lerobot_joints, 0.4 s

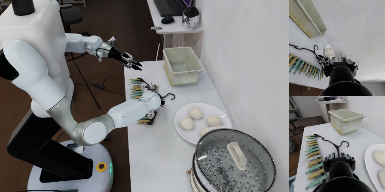R joints -27 71 -24 68 17 -28 -32, 548 81 21, 29 67 -69, 92 -40 0, 33. L joints 91 -60 -31 -126 -98 20 -10, 437 128 253, 81 -53 -24, 2 -39 92, 43. Camera 357 -862 974, 8 72 -69, 99 -11 0
{"right_j1.pos": -26.7, "right_j2.pos": 71.1, "right_j3.pos": -24.5, "right_j4.pos": 68.3, "right_j5.pos": 16.6, "right_j6.pos": -28.1, "right_j7.pos": -31.8, "right_grip.pos": 37, "left_j1.pos": 90.8, "left_j2.pos": -59.5, "left_j3.pos": -31.0, "left_j4.pos": -125.7, "left_j5.pos": -97.8, "left_j6.pos": 19.5, "left_j7.pos": -9.5, "left_grip.pos": 48}

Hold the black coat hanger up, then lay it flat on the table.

{"right_j1.pos": -26.8, "right_j2.pos": 71.5, "right_j3.pos": -25.1, "right_j4.pos": 66.5, "right_j5.pos": 16.6, "right_j6.pos": -26.6, "right_j7.pos": -31.6, "right_grip.pos": 36, "left_j1.pos": 90.8, "left_j2.pos": -59.5, "left_j3.pos": -31.0, "left_j4.pos": -125.7, "left_j5.pos": -97.8, "left_j6.pos": 19.5, "left_j7.pos": -9.5, "left_grip.pos": 47}
